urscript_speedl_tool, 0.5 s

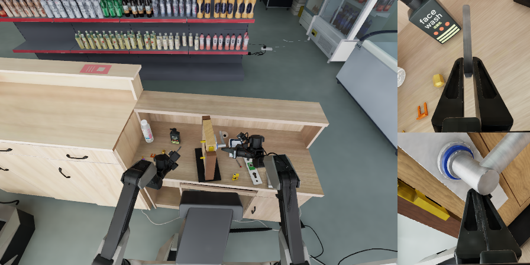R 130 795 565, -92 21 34, 40 53 75, 0. L -152 906 599, 27 36 89, 74 51 -43, 8. Camera 1013, 0 76 65, 100 0 0

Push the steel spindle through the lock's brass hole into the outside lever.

speedl(in_tool([0.000, 0.005, 0.013, 0.05, -0.02, 0.00]), a=5) # right
rq_move(255) # right
speedl(in_tool([0.069, 0.016, -0.011, -0.11, 0.29, 0.47]), a=5) # left
rq_move(255) # left
